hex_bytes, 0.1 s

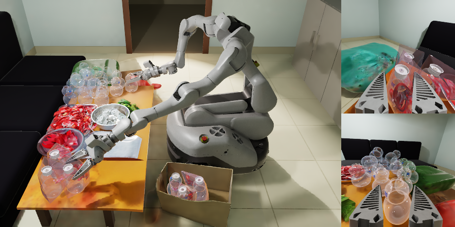R -308 1065 2035, -94 33 13, 13 0 99, 108. L -473 1031 1031, -79 48 -39, -52 -18 84, 92. Camera 1470, 0 56 83, 100 0 0

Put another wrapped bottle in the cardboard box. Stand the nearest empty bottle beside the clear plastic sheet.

80080080080080080018C7F57FF801800800800368
